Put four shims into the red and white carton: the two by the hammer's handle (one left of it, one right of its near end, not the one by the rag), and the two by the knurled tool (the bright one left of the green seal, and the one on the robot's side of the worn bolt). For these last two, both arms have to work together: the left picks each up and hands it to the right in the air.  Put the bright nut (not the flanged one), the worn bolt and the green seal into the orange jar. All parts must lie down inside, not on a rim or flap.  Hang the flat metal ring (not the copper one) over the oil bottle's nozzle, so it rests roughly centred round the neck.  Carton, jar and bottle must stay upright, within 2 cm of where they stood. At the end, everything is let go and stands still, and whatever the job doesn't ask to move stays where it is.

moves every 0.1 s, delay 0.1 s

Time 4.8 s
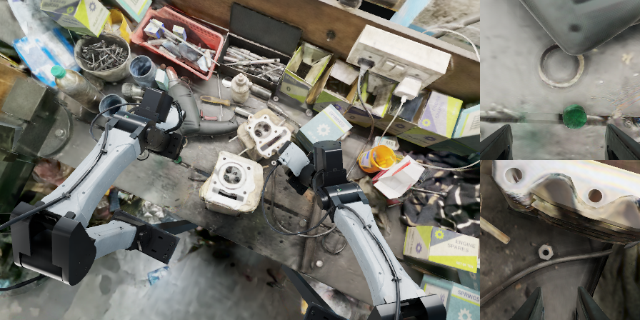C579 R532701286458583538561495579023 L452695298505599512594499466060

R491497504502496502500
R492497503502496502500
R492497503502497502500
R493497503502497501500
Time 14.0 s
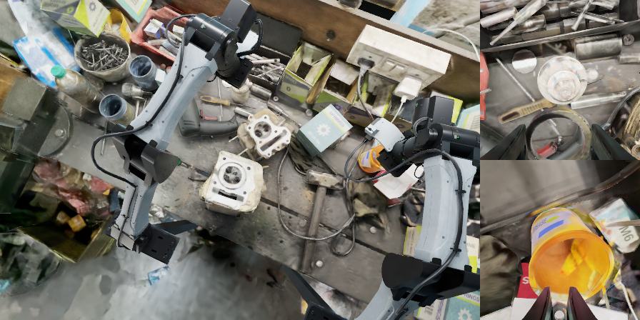C579 R598687287504600506572493569013 L498671340515596523584499447042

R509487508506500498490
R508487507506500499490
R507486506505500499490
R507486505505500499490
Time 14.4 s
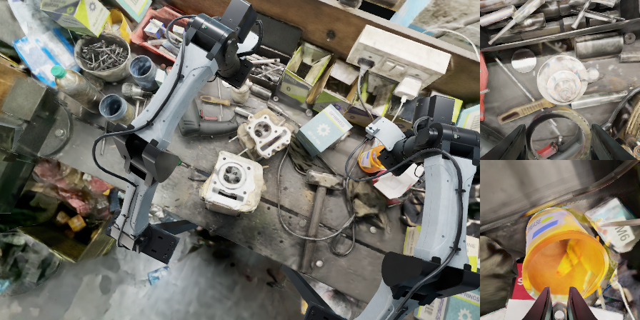C579 R599687288505600507572492569013 L498672340514597522584500446042

R506486505505499499490
R503490503503499499490
R501491503503499500490
R500492503
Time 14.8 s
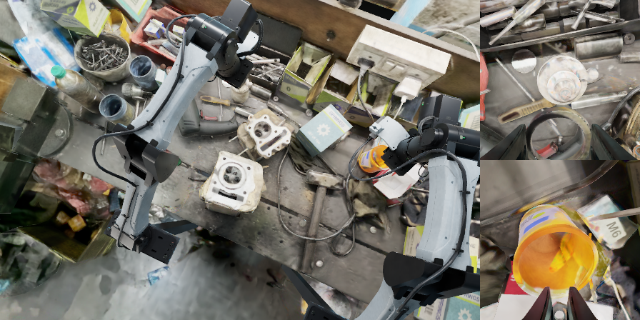C579 R601686289506599509572490569013 L498672340515596522584500446042

R499495501
R500496500
R500498499
R500498499
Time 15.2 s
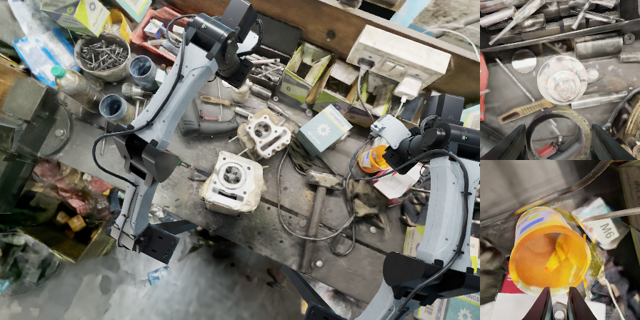C579 R601685289506599511571488569013 L498672340515596522584500446042

R500498499
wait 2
R500512499497500501490 L506503506503500498490
R501524498494500501490 L513506512505501497490
R502534498494500501490 L512514510502501498490
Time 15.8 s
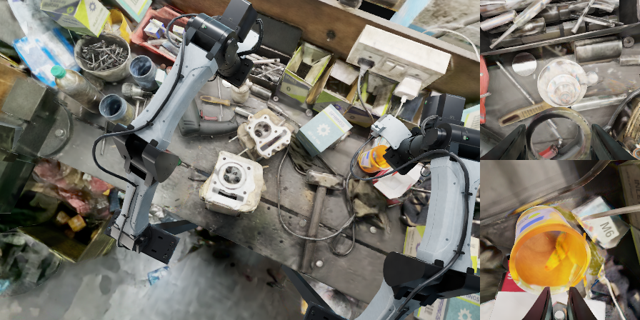C579 R601684289506599510572488569013 L499672341516596525584500446042

R502542499494500501490 L507522503498501501490
R501541497494500502490 L504522502497500502490
R500532495493500502490 L502519501497500502490
R499523495494500501490 L501518499497500502490
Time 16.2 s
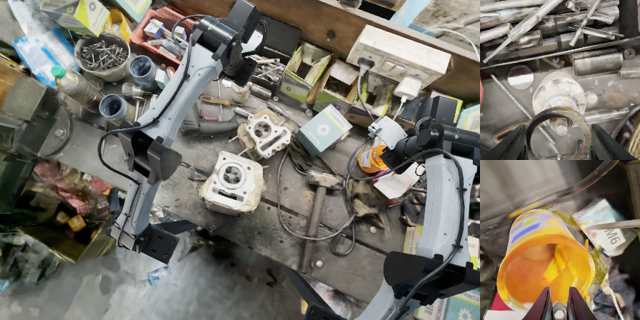C579 R602690290506599509572489569013 L501676343516596524584500446042

R499521496495500501490 L501513499
R499520496495500501490 L501509499
R499520496495500501490 L501508499
R499520497495500501490 L501508499
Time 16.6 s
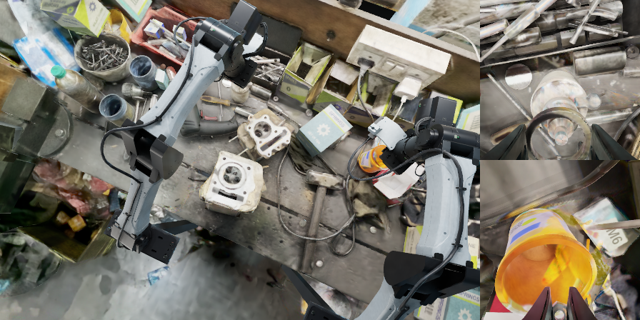C579 R602691290506599509572490569013 L502678343515596523584500446042

R499518497496500501490 L501508499
R499518497497500501490 L501508499
R500513499 L500508499
R500509500 L500505499
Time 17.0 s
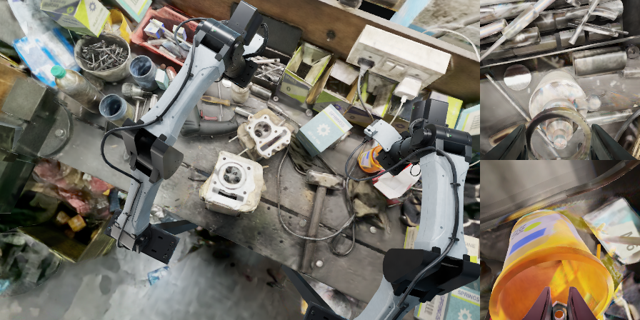C579 R602697289505600505572493569013 L502679343515596523584500445042

R500507501 L500503500
R501508501
R501508501
R501506500
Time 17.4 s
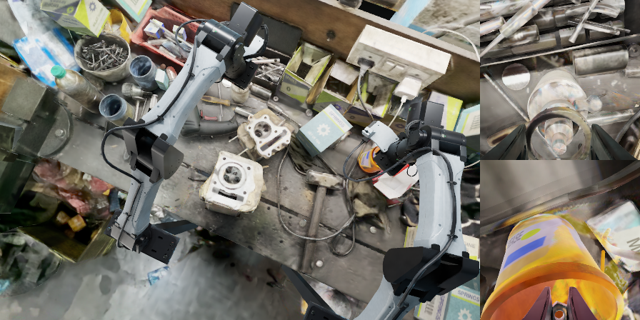C579 R602700289505600505572493569013 L502680343515596522584500445041

R500504500
hold
hold
hold
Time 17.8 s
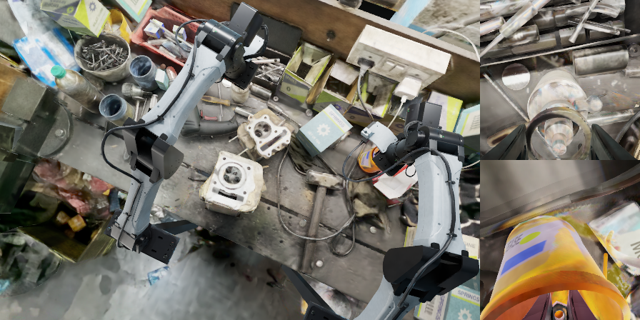C579 R602701289505600505572493569013 L502680343515596522584500445041

R500500500500500500514 L500500500500500500514
R500500500500500500508 L500500500500500500512
L500500500500500500508
hold
